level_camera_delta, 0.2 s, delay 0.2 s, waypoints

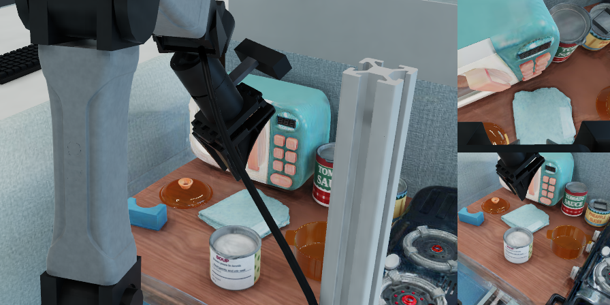R 2 428 726, 43 86 29, 56 -1 -83, 33. Camera 511, 0 48 88, 100 0 0

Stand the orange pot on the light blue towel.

R561499448502528495502
